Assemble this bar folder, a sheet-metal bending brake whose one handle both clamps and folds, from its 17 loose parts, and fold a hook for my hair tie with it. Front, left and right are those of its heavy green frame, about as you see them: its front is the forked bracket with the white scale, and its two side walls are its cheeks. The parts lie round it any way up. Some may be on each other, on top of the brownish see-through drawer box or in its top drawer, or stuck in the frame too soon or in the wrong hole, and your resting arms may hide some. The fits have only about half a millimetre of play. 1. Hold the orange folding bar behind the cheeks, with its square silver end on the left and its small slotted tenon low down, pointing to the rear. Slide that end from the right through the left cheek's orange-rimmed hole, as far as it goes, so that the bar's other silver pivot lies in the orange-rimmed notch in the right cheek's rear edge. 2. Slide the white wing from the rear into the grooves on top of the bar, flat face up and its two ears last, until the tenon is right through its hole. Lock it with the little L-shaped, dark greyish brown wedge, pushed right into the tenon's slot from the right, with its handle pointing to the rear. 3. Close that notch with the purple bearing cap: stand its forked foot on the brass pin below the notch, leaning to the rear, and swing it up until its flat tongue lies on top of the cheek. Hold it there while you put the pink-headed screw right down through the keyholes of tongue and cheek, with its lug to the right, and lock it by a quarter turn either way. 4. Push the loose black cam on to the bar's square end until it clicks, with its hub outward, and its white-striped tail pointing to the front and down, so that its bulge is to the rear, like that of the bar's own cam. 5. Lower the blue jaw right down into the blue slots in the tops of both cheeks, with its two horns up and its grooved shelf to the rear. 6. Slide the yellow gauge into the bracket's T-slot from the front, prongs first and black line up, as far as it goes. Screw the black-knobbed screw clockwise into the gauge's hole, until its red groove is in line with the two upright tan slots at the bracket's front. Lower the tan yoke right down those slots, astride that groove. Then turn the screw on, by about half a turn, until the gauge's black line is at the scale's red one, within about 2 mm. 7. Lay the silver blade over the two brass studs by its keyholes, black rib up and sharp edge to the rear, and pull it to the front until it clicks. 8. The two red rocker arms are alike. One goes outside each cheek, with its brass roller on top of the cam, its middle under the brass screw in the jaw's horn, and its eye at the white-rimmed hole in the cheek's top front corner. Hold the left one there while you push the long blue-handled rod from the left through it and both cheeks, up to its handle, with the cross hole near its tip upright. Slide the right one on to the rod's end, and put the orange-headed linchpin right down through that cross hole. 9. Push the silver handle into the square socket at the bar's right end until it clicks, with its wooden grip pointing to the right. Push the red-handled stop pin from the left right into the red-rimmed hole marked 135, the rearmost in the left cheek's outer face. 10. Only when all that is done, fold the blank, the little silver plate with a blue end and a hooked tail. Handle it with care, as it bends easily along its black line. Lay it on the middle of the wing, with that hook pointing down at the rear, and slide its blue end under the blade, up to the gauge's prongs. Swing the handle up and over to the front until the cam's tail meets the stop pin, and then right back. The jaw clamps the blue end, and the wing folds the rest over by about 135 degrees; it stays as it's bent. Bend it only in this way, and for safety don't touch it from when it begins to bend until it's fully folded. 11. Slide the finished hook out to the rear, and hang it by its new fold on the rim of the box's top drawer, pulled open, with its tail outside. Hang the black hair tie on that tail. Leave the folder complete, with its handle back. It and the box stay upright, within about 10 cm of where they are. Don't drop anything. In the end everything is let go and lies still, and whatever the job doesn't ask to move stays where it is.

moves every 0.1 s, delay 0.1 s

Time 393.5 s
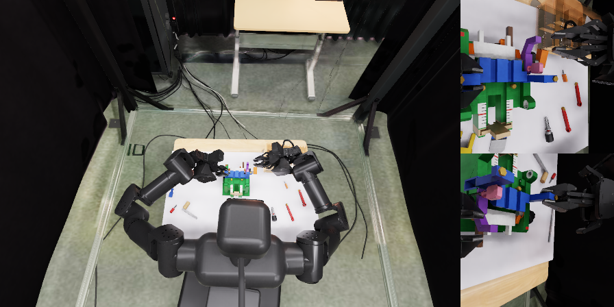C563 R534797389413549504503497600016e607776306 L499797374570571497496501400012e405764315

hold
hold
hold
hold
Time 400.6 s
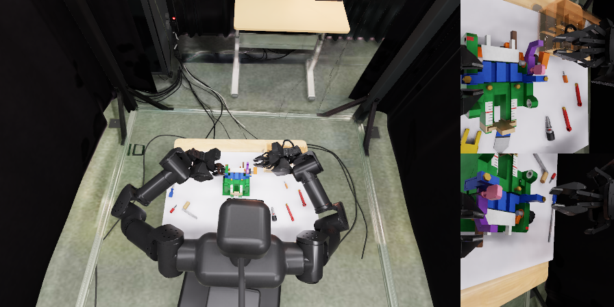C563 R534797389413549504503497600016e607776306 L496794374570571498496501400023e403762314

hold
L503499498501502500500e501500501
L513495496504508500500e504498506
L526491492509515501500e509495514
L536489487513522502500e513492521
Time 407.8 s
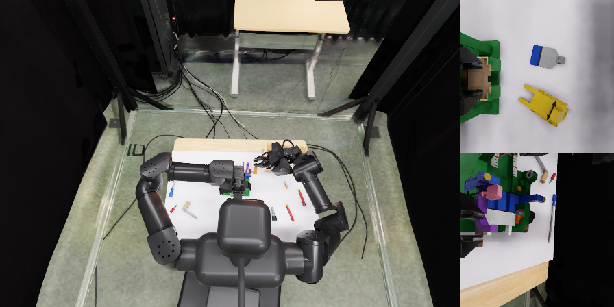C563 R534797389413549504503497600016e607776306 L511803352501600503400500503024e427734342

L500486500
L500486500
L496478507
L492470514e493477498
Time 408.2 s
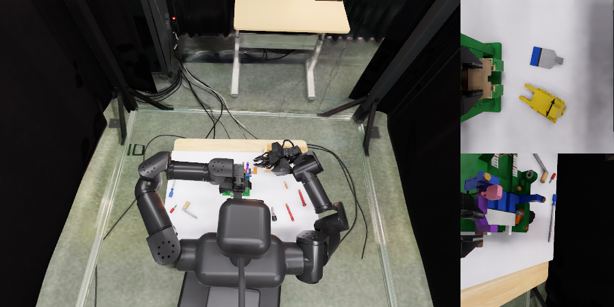C563 R534797389413549504503497600016e607776306 L511798351500600503400500504024e426731342

L490465520e491474497
L489466519
L493479513
L499491506
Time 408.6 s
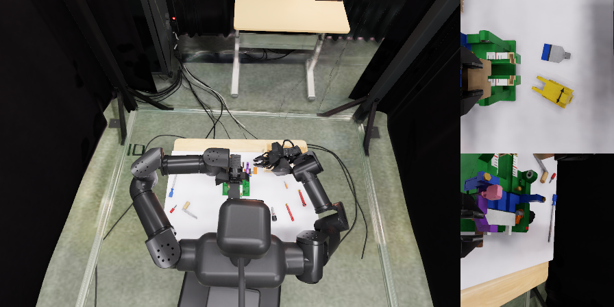C563 R534797389413549504503497600016e607776306 L507787357500600503400500504024e423724341

L500497501
L500498501
L500498502
L500498502
L500498502
L500498501
L500498501
L500498501
L500498501
L500498501
L500498501
L497499502500499499490e496499498
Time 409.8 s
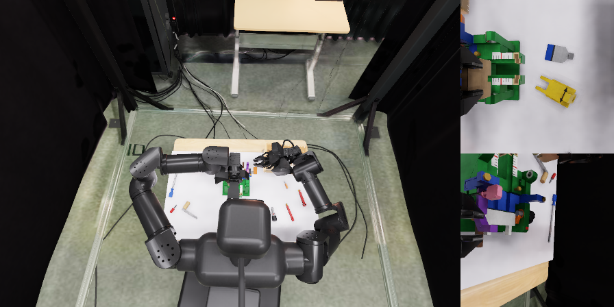C563 R534797389413549504503497600016e607776306 L507786358501600503400501504024e422723340

L490499506500496496490e485497492
L480498510499492491490e471495484
L471496513498489488490e460494475
L465494514499487485490e454494467
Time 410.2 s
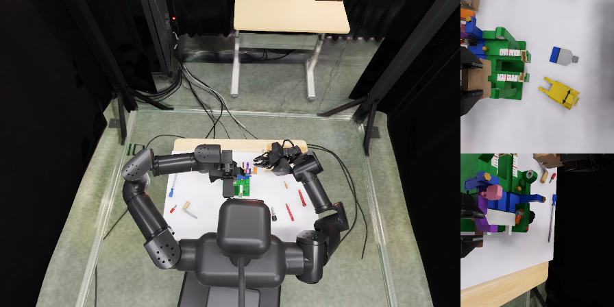C563 R534797389413549504503497600016e607776306 L502785361510599503401510496024e414722335

L464490513499485482490e452495459
L464486511500484480490e453498453
L467483509501485479490e458500450
L471482506502486479490e465503451
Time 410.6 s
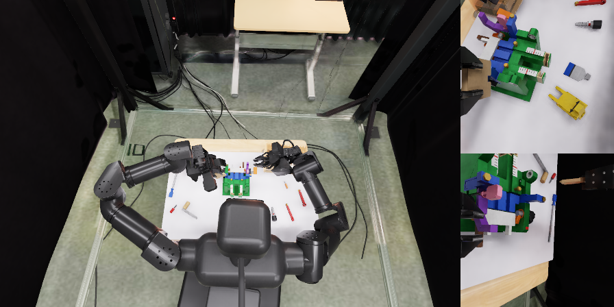C563 R534797389413549504503497600016e607776306 L488780367536593507410537475024e396721319

L476482504502487481490e473504455
L482485502502490486490e482505465
L489491501501495492490e490503479
L497497500500498496490e497501492
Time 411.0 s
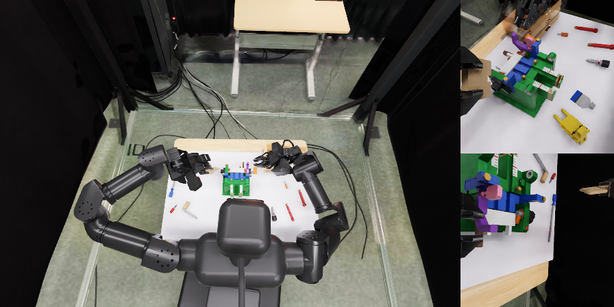C563 R534797389413549504503497600016e607776306 L479773369555582517427557463024e385722303

hold
hold
hold
hold
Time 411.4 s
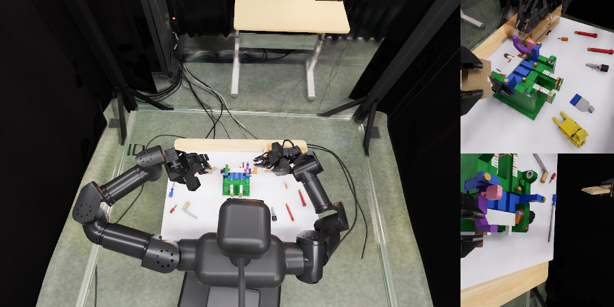C563 R534797389413549504503497600016e608775307 L479773369557580517428559462024e385722302

R495495498502498499500e501498502
R483483493505492497500e503490510
R470469485507485495500e505479520
R463461474509480491500e508468527
R464462464510478488500e510461528
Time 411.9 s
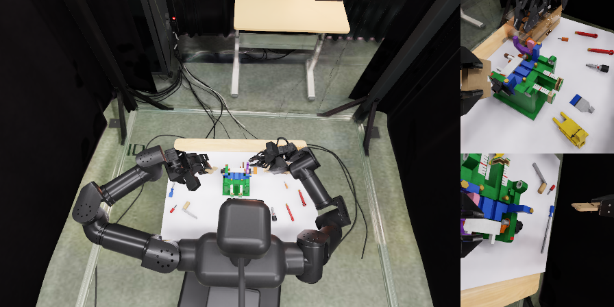C563 R526790385415553495489491599016e609770311 L478773369557580518428559462024e385722302

R471469456510477486500e511456526
R481480454508478485500e510456522
R492489458506482485500e509459517
R499495467504487488500e508467511
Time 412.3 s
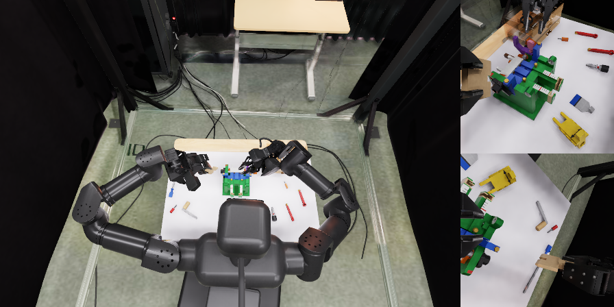C563 R515779366433571477455486588016e613754320 L478773369557580518429559462024e385722302

R502498479502492492500e505478506
R502500492501497496500e502490503
hold
hold
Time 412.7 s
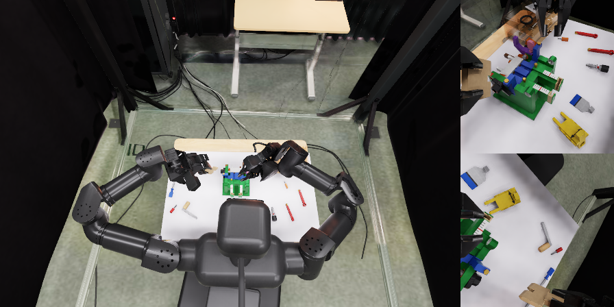C563 R515779360440575474448488585016e614747322 L478773369557580518429559462024e385722302

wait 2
R496504496500498499500e497500502
R484516486501492496500e488501509
R470531472503485492500e476502518
R463543459505479489500e466501523
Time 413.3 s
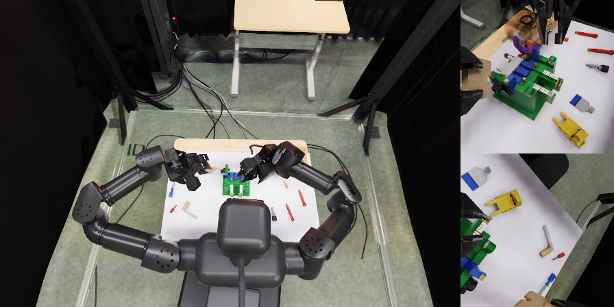C563 R512783358445578472442489581016e611747324 L478773369557580518429559462024e385722302

R464549451506475486500e460499525
R471550449508474485500e458496524
R481546454508475486500e461494520
R491537463507480489500e468494515
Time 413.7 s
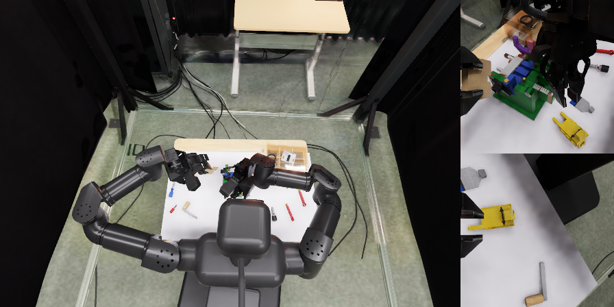C563 R499802340471590466418495557016e597747333 L478773369557580518429559462024e385722302

R497524477505487492500e480496509
R500510490502494497500e491498504
R499502498
R500499500
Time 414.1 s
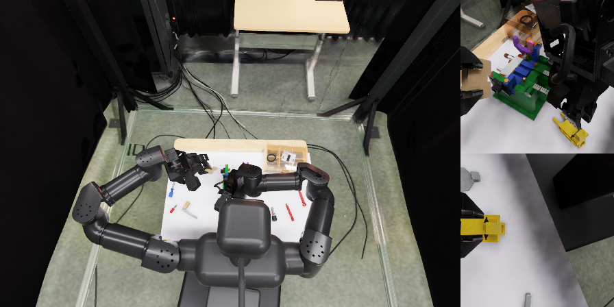C563 R498810332484593468410500544016e590746337 L478773369557580518429559462024e385722302

hold
hold
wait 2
R498511496500500500519
R496522492500500500519
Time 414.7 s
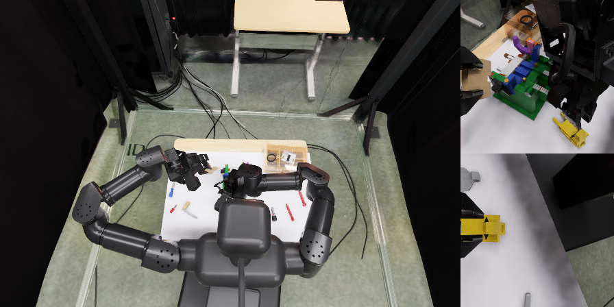C563 R498811332484593468410499544019e590746337 L478773369557580518429559462024e385722302

R496527489499500499514
R496524490499500499505
R497519492
R497515493
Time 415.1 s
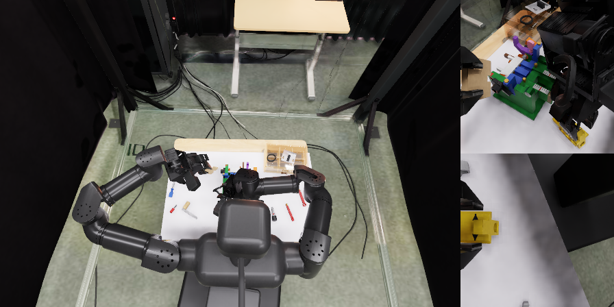C563 R496820329484593468410500544035e588750336 L479773369557580518429559462024e385722302

R498510495
R498507497
R499504498
R499503499
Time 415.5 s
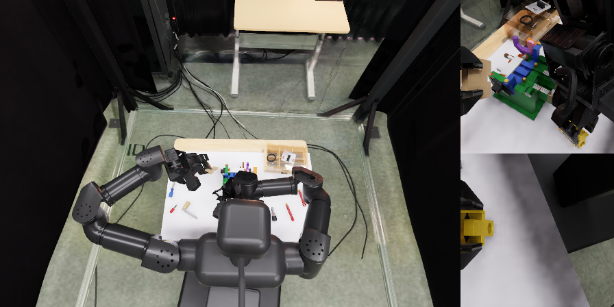C563 R496823328484593468410500544035e587751336 L479773369557580518429559462024e385722302

R499502499500500500464
R499502499500500500464
R499501498500500500475
R499501498500500500483
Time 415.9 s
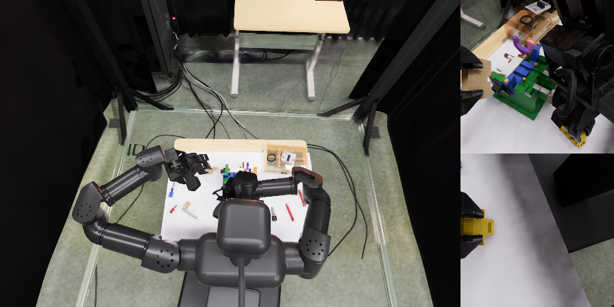C563 R496823328484594468410500544017e587751336 L479773369557580518429559462024e385722302

R499501498500500500483
R499501499500499500483
R499495499
R499490499
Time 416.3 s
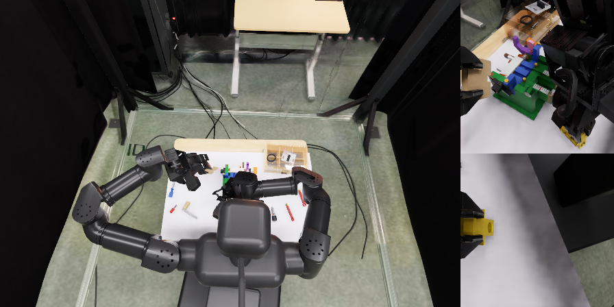C563 R496823328484594468410500544017e587751336 L479773369557580518429559462024e385722302

R498486500
R499485500
R499478501
R499471501
